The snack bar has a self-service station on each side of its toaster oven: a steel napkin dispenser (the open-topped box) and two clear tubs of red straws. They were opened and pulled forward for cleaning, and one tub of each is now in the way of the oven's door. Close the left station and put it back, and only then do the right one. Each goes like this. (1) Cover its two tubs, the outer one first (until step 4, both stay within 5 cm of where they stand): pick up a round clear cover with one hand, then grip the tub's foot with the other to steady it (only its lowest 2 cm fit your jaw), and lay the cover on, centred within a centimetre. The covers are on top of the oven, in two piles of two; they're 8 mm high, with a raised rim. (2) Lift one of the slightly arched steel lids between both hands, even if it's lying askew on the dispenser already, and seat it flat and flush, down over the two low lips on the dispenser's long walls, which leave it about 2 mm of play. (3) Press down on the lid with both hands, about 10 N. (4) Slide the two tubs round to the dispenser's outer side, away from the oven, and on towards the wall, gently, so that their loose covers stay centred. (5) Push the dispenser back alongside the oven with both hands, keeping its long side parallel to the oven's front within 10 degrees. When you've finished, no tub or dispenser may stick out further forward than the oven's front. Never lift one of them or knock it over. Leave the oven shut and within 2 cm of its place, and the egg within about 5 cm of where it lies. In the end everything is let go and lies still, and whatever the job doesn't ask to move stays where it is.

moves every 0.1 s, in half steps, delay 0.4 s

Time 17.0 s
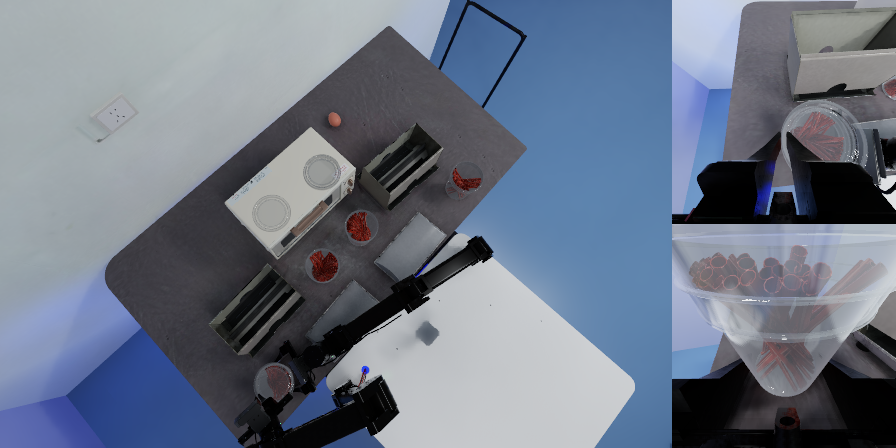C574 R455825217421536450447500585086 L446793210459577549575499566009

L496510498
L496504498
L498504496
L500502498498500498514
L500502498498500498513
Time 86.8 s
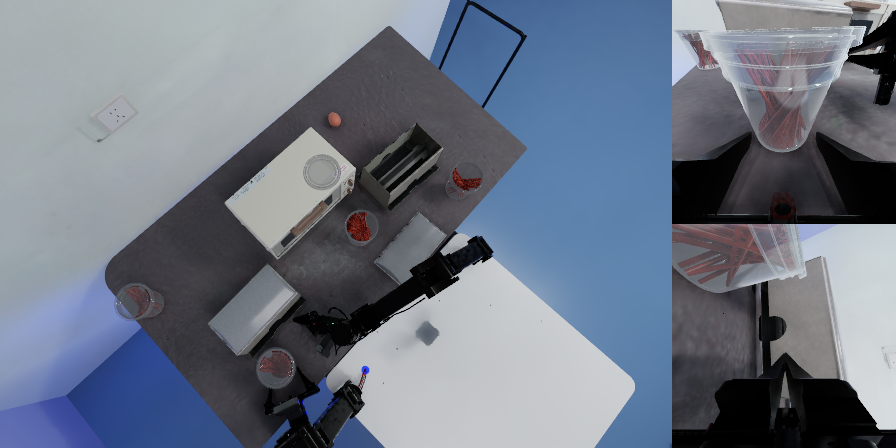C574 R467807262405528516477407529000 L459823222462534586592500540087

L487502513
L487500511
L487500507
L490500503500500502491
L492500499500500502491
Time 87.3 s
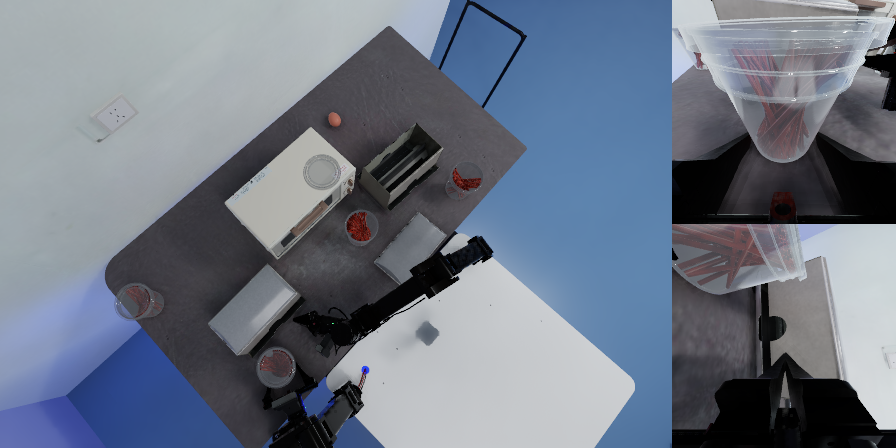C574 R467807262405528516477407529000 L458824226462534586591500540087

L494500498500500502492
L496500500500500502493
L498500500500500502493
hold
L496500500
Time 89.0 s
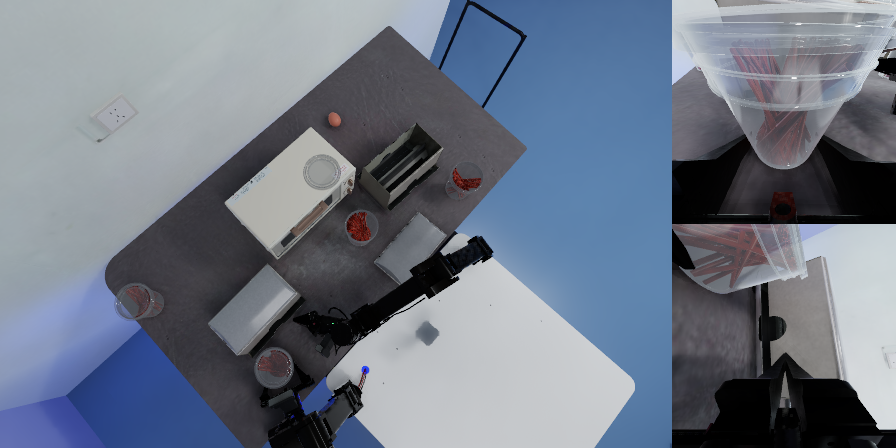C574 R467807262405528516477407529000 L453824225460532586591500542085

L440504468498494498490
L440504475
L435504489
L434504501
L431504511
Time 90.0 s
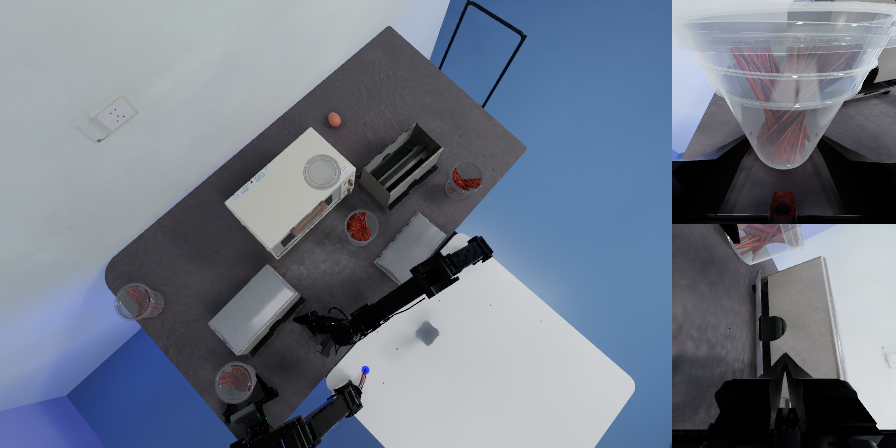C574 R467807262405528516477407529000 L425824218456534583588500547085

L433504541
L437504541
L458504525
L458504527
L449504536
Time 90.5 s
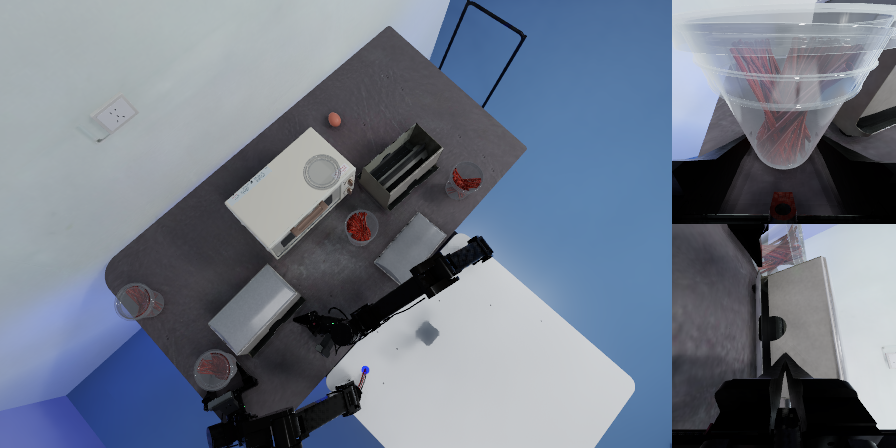C574 R467807262405528516477407529000 L411824226458534584589500545085

L460506529
L460506529
L449504536498492500490
L460506531498494500490
L459504533498494500490
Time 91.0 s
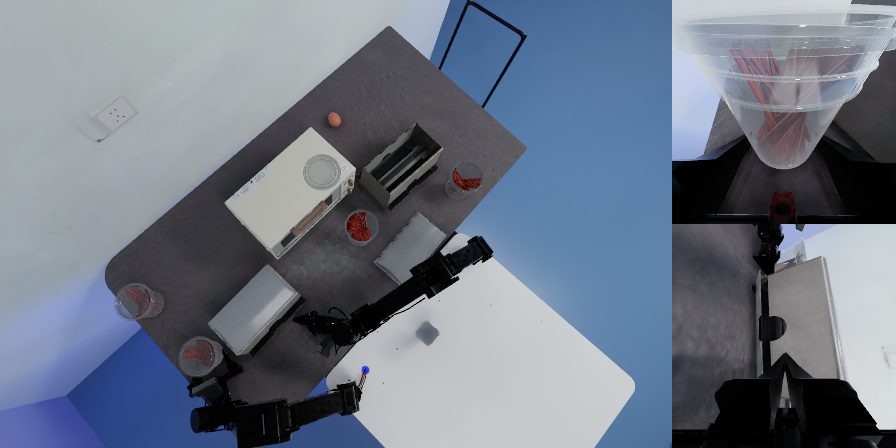C574 R467807262405528516477407529000 L400824235459534584590499544085

L449504536500492498490
L460506529498494500490
L464506531498494500490
L458506531498492500490
L464506527500492500490
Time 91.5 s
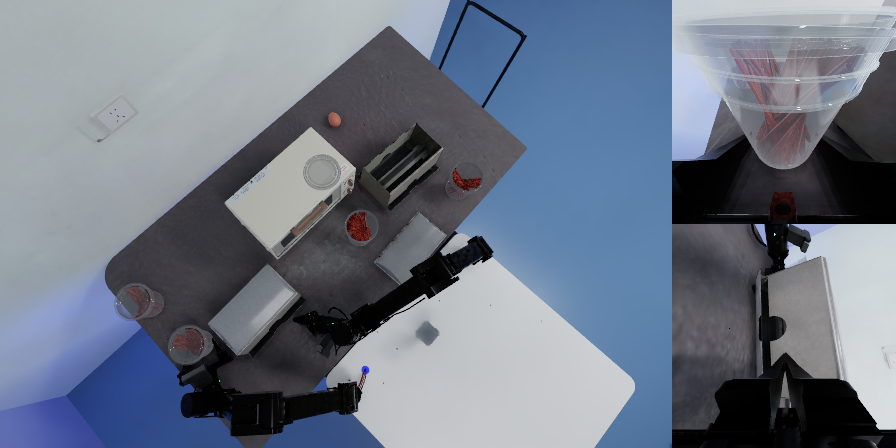C574 R467807262405528516477407529000 L389824244456535583588499547085

L470506526
L470506520500494500490
L473506518498494500490
L477506516498494500490
L485506507
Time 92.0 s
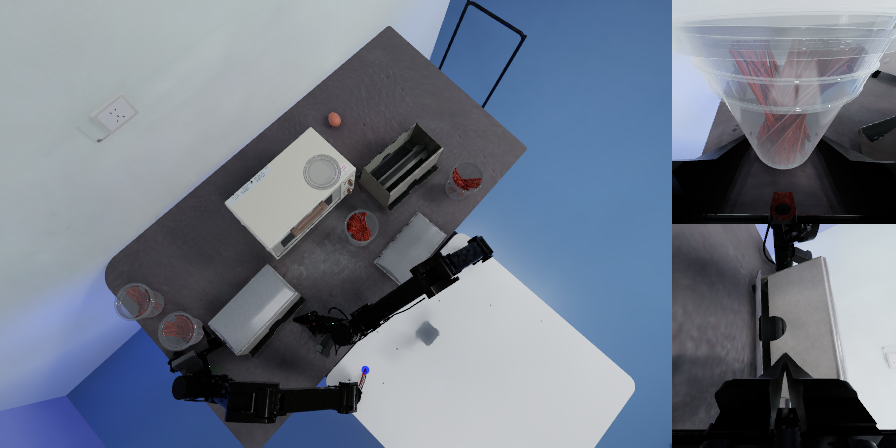C574 R467807262405528516477407529000 L382824253455534583588499548085

L486508505
L484506505
L483506507
L485506509
L485508509498496500490
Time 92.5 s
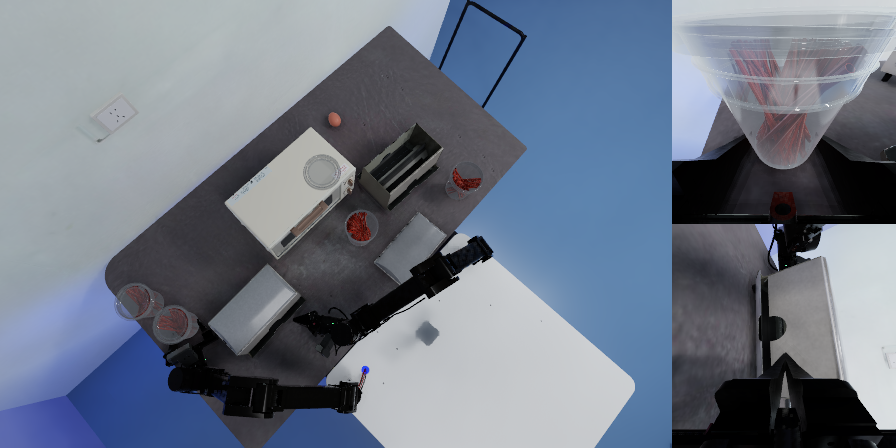C574 R467807262405528516477407529000 L379824256454535582587499549085

L487508507
L490508501500496500514
L494508498
L494506498
L494504498
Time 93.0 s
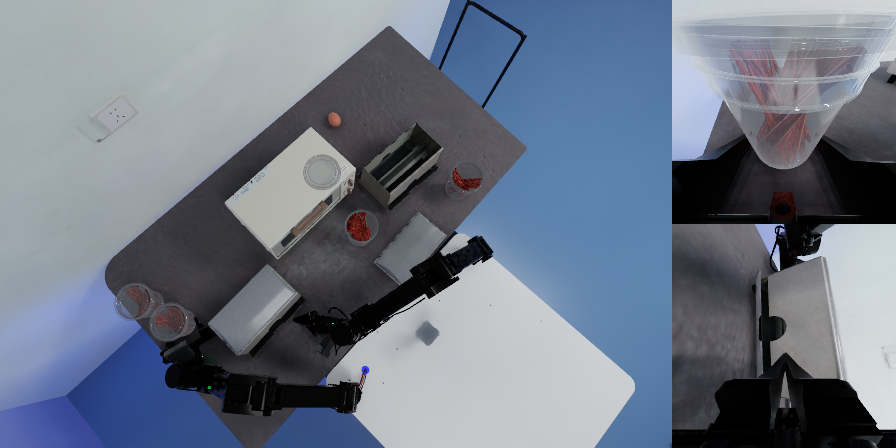C574 R467807262405528516477407529000 L376824259453535581586499550085

L494504498
L496504498
L496502500
hold
hold
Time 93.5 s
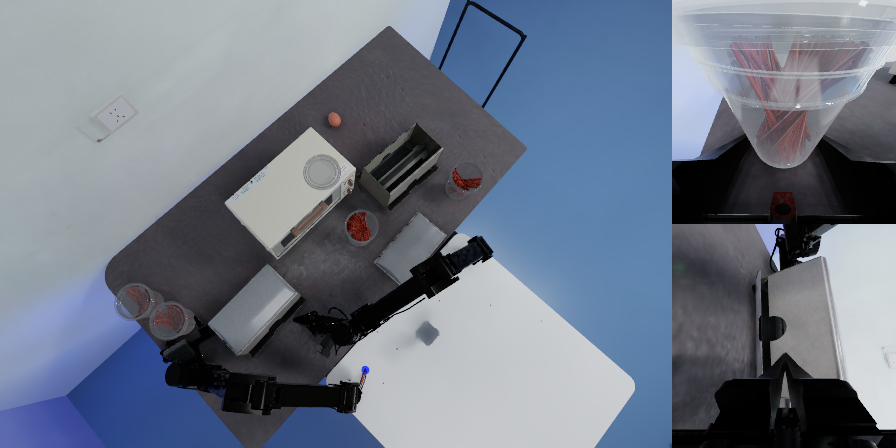C574 R467807262405528516477407529000 L376825259453535581586499551087

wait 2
L507500486
L516500473
L525494454
L530486444
L534480440
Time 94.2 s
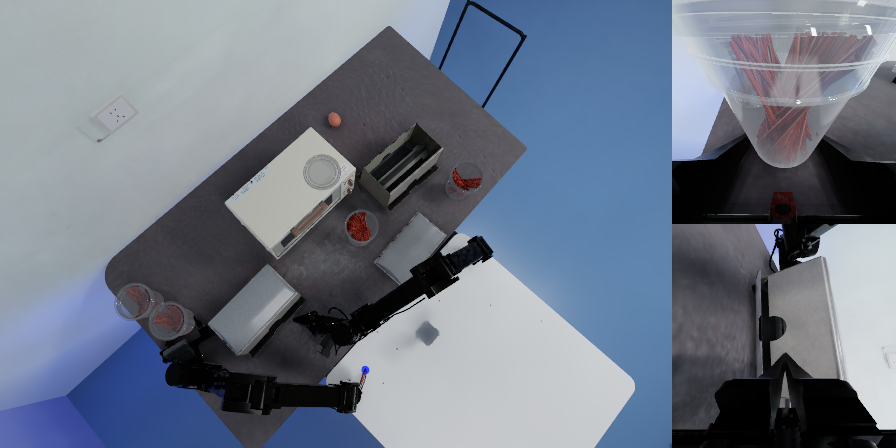C574 R467807262405528516477407529000 L376826259452535580586499551087

L538474441
L548472447498502502500
L558472454
L548476469498504500500
L552480474498504500483
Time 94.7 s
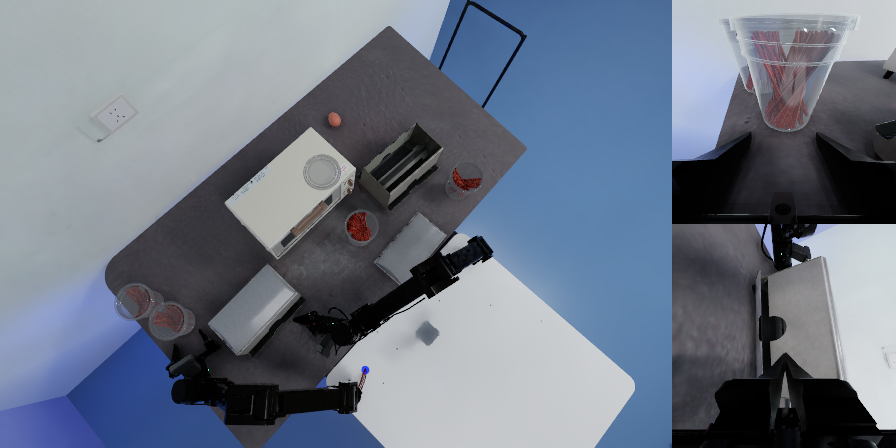C574 R467807262405528516477407529000 L383824245451536580585498553087

L562482473496502498483
L564480471496502498491
L564480473496502500481
L570482475498502500482
L570484477498502498490
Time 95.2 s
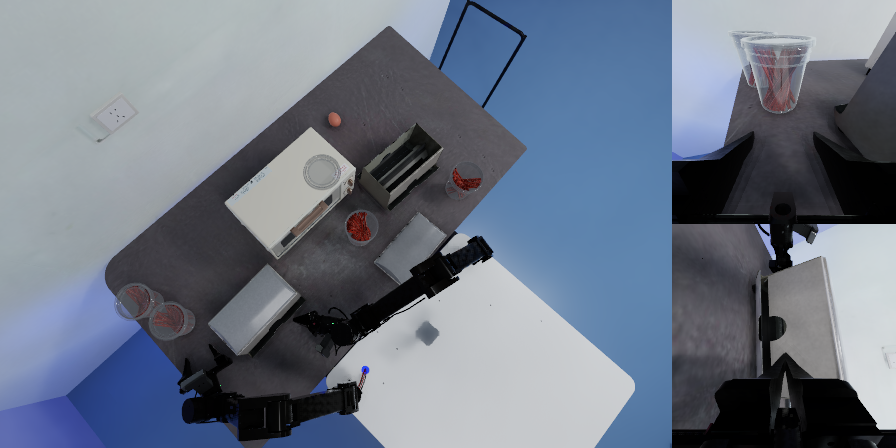C574 R467807262405528516477407529000 L396820236451538578585498553071

L572484481498502498481
L575484484496504498482
L571486487496504500491
L575486493498504500481
L578486502498502498482
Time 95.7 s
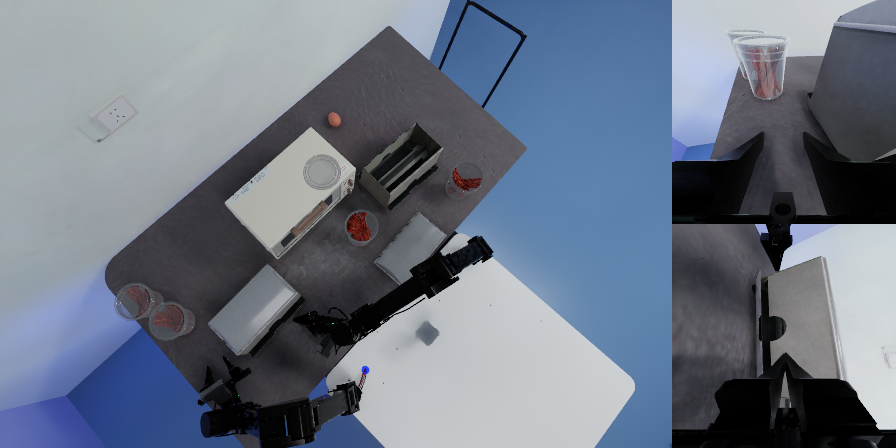C574 R467807262405528516477407529000 L409816230451542577584498554048

L568486505498502498491
L565488517496504498481
L562492525496504498482
L556494526496502498495
L533494516
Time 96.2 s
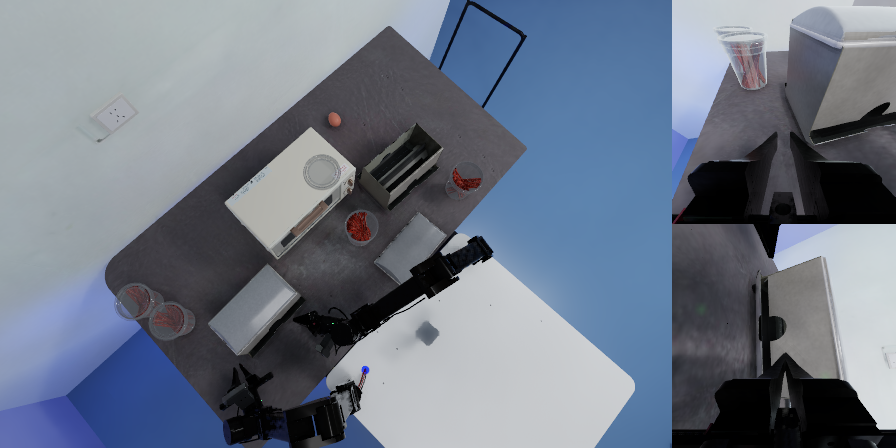C574 R467807262405528516477407529000 L428814228452546575584499554018

L525494516
L525496520498502498500
L525496520
L521496516
L519496513
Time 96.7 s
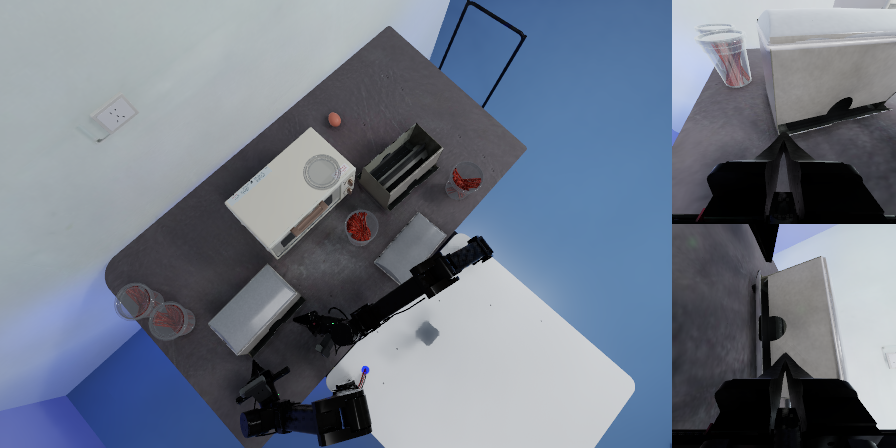C574 R467807262405528516477407529000 L438813232454548574585500553000

L515494513500500500500
L513494511
L511496511498502500500
L513496511
L511496509
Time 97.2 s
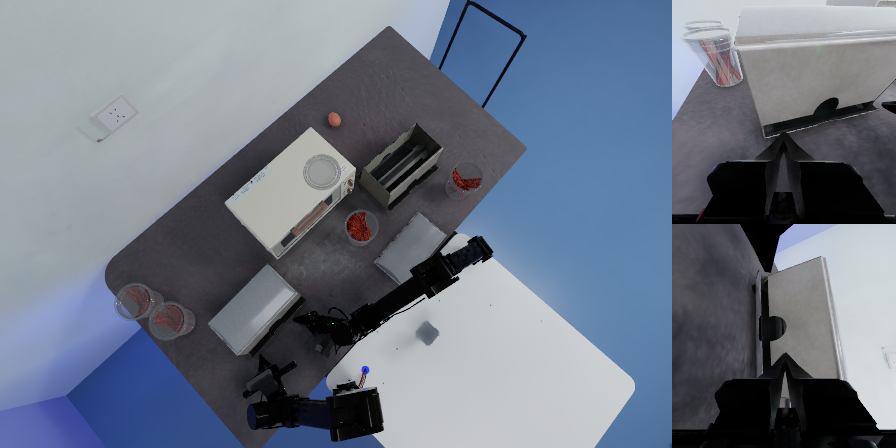C574 R467807262405528516477407529000 L443812236455550574585499552000

L508496505
L504496502
L504498502
L504498502
L502498500
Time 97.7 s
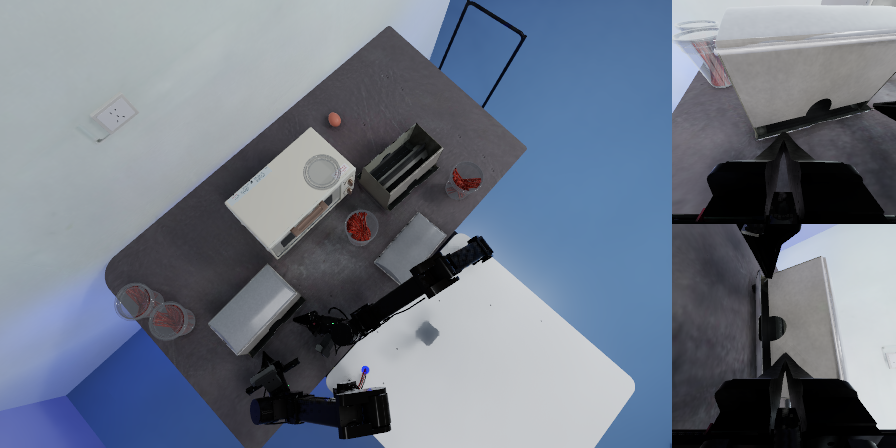C574 R467807262405528516477407529000 L445812238455551574586500552000

L502498500
hold
hold
hold
hold
R489502509 L489496513
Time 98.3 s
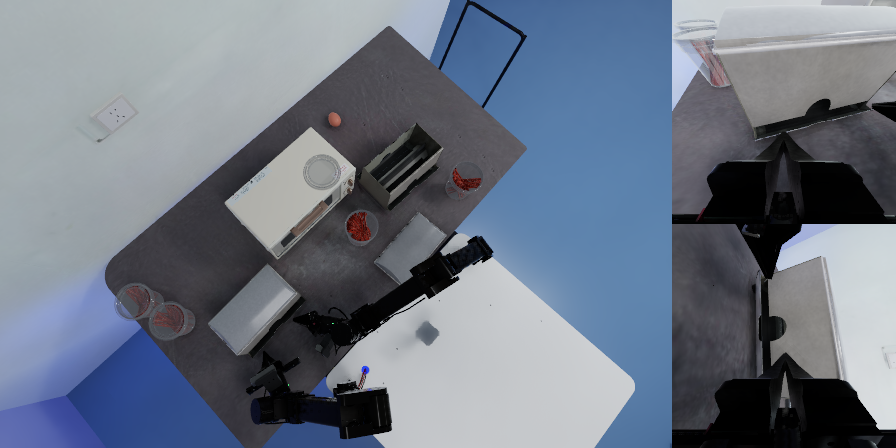C574 R467807262405528516477407529000 L445812238455551574586500552000

R481502519 L478496524
R472502524 L468496528
R472504526 L464496525
R470506528 L462496525
R468504530 L462498527
R466504526 L462498529
R464504531 L457496533
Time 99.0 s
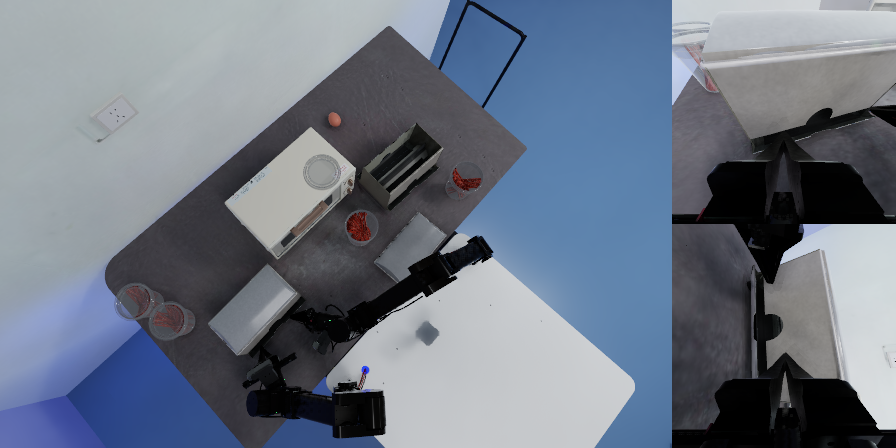C574 R464806265405527516478407529000 L442811243457551575586499550000

R461504535 L453494537
R459504541 L453494539
R458502547 L453496537
R458502547 L453496537
R458502547 L453498535
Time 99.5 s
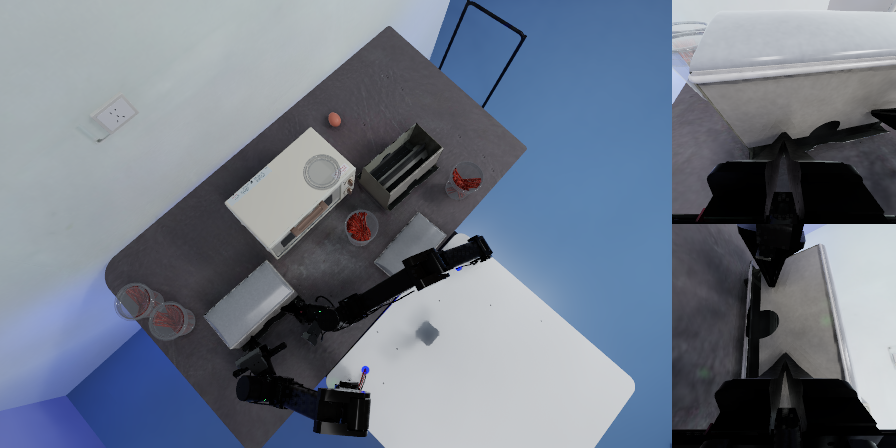C574 R455807271405527514477407529000 L433812251457551574586499551000

R461504545 L455498535
R461504545 L457498533
R463504545 L457498533
R463506545 L457498533
R463506545 L457498535
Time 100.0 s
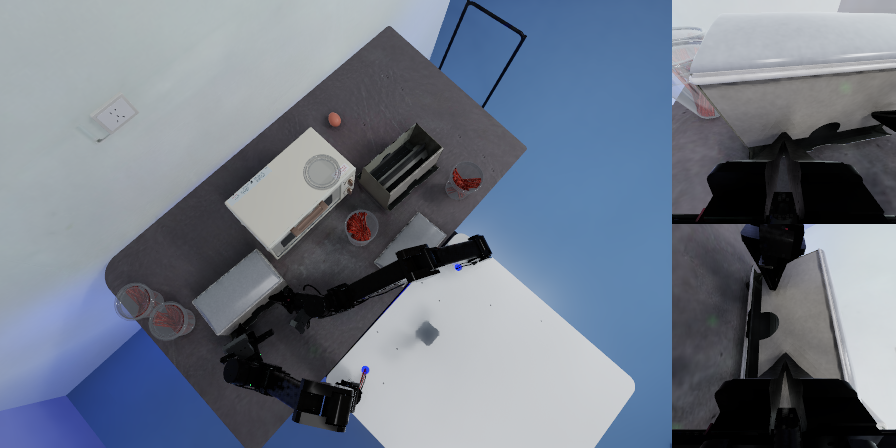C574 R446806280405527514477407530000 L424812260457551574586499550000

R463506545 L459498533
R465506546 L459500533
R478506532 L472500520
R480506531 L477502516
R478504530 L477504518
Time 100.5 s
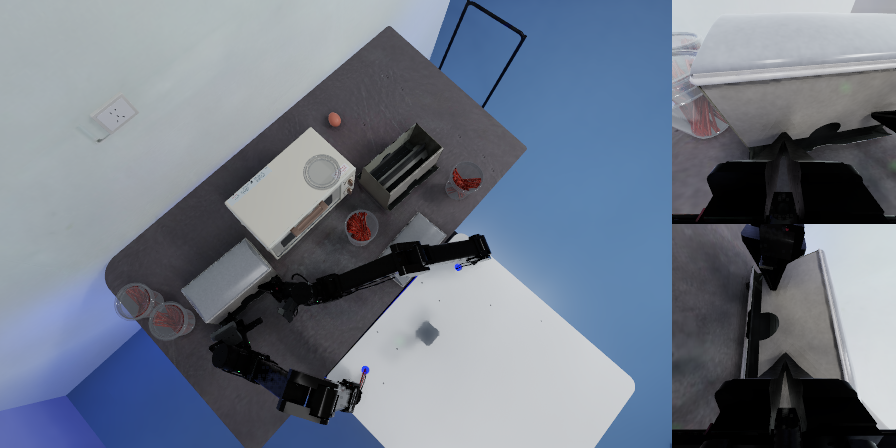C574 R437806288405528514477407530000 L415811269457551574586499551000

R478506530 L475504518
R486506527 L483502513
R488506523 L483502509
R488506521 L483504509
R486506523 L483504511
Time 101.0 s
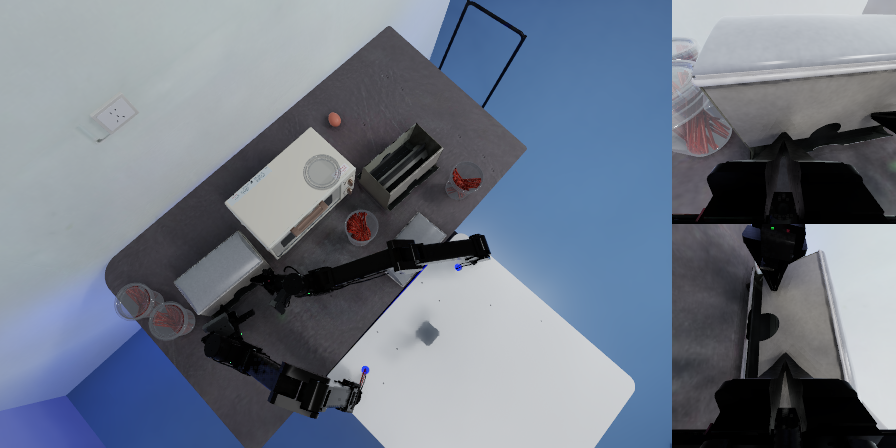C574 R431806293405528513477407530000 L409811274457551574586499551000

R486508525 L483504511
R488508525 L483502511
R488508525 L483502511
R492506521 L487504507
R497508516 L492504501
